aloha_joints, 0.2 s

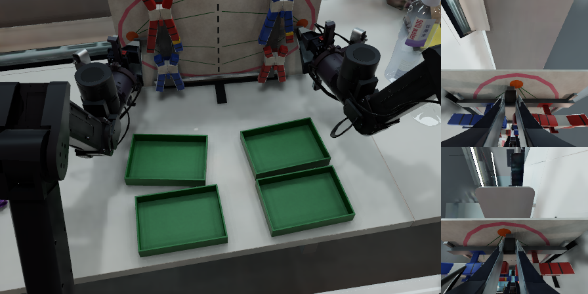R joints 13 122 59 64 -3 89, 554 -166 140, 96 27 0, 0 0 -100, 20. L joints -9 121 62 60 11 -89, 566 183 140, 94 -33 -1, 1 0 100, 20. Camera -148 109 715, 60 -8 -79, -14 -99 0
[-0.159, 2.106, 1.086, 1.051, 0.185, -1.550, 0.23, 0.228, 2.124, 1.037, 1.113, -0.047, 1.560, 0.23]

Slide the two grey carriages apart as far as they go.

[-0.124, 2.091, 1.069, 1.051, 0.214, -1.548, 0.11, 0.194, 2.108, 1.015, 1.114, -0.079, 1.561, 0.12]
